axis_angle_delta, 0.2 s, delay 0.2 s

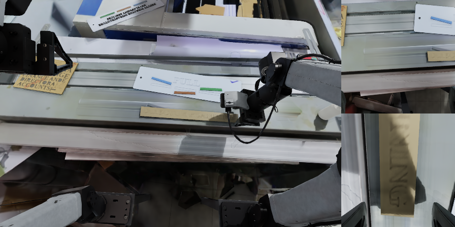R 306 -204 27, -1 26 -97, 100 -2 -1, 64. L 269 270 323, 49 -2 -87, -3 -100 1, 98. Camera 57 3 565, 42 4 -91, 5 -100 -3

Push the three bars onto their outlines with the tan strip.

right position: 0.0 0.4 -1.1; rotation: 0.17 0.47 -0.87 1.4; gripper: 6.3
